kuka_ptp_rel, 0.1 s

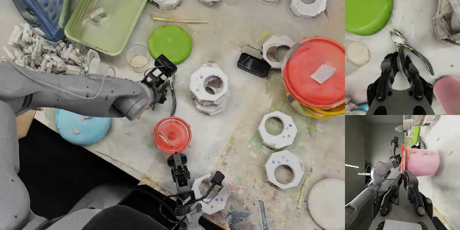R joints -108 -88 70 -94 -8 -22 26, 306 57 106, 67 74 0, 0 0 -100, 5. L joints 24 -43 9 -91 -3 36 -18, 462 231 19, 49 -7 -87, -13 -99 0, 16. Camera 236 20 1167, 15 11 -98, 59 -81 0

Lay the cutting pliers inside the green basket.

R: GRIP(0.0)
L: PTP_REL {A1 -0.80, A2 0.62, A3 -0.06, A4 -0.93, A5 0.05, A6 0.20, A7 -0.45}
L: GRIP(0.0)
